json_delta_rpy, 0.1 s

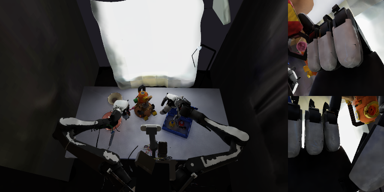R 408 -80 191, -8 84 -53, -94 11 32, 61, tips 31 117 77, 34 31 83, 22 77 10, 38 76 -3, 52 74 -17. L 405 165 106, 3 -65 -76, 100 5 0, 27, tips 33 -95 74, 33 -41 76, 21 -71 12, 36 -70 -1, 51 -70 -13. Camera -127 9 1200, 53 3 -85, 4 -100 -2

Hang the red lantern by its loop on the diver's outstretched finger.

{"right": {"grip": 0.70}, "left": {"position": {"x": 1.1, "y": -2.9, "z": -0.3}, "grip": 0.00}}
